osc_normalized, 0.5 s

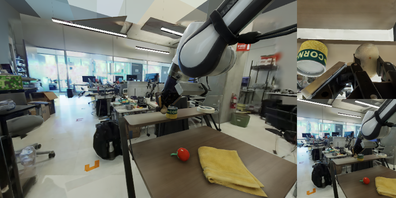R 781 214 207, 45 7 -89, -12 99 2, 28. Camera 364 476 340, 90 -40 -18, -40 -92 3

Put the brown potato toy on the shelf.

[0.247, 0.064, -0.231, -0.001, 0.006, -0.007, 1.00]
